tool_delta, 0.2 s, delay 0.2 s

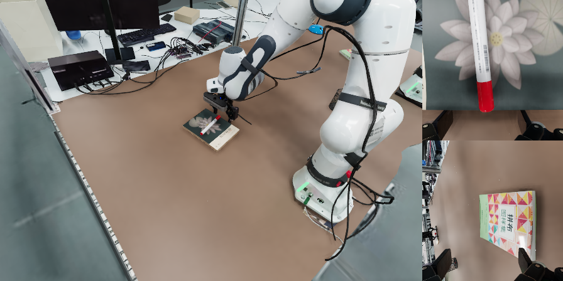R 1269 605 1563, -77 58 -27, 55 82 19, 87. L 115 765 796, 0 100 0, -76 0 65, 84. Camera 773, 6 76 65, 100 -8 0

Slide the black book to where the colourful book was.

R500500500500500500501 L563499499500500501499
